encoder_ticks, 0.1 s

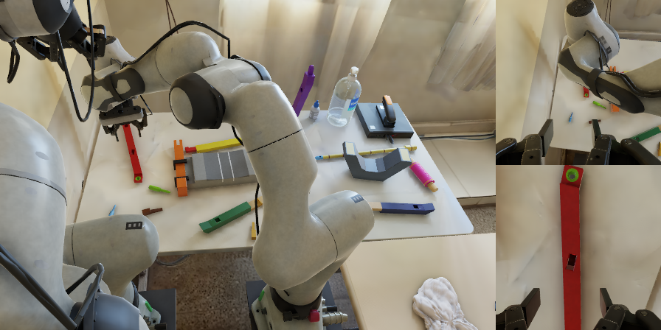R joints 28 50 13 -75 -12 125 -152, 594 237 72, 0 0 -100, -25 97 0, 70. L joints 10 -63 -4 -139 -5 101 2, 312 223 530, 42 4 -90, 9 -100 0, 48. Camera -317 -1 922, 66 -13 -74, -12 -99 7
2361,2621,2191,1193,1911,3467,321,70,2159,1335,2001,465,1996,3199,2073,48

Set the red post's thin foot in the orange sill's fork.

2362,2632,2189,1193,1910,3479,323,69,2159,1335,2001,465,1996,3199,2073,48
